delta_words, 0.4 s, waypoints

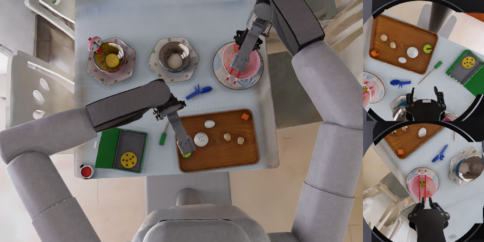R 209 836 380, -1 100 0, -89 -1 45, 15. L -36 895 171, 4 100 6, -90 6 -43, 69. Camera 1012, 0 99 15, 100 0 0

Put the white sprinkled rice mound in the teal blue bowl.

R right 0 tipaway 0 close 1 L right 56 down 24 near 55 tipaway 7 cw 28 tipleft 2 open 1
